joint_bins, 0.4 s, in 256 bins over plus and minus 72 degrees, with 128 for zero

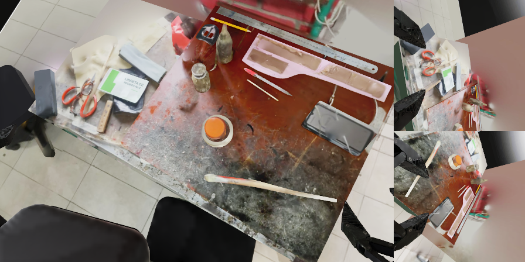R joints 23 -26 -64 -157 -1 76 91, 284 -376 166, 68 42 -59, 52 -85 -1, 84. L joints 23 25 73 -152 -5 74 -95, 268 447 175, 77 -28 -58, -36 -93 -4, 95. Camera 192 -149 704, 24 21 -95, 27 -95 -14

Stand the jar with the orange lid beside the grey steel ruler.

115 113 164 121 117 135 108 228 128 128 128 128 128 128 128 255
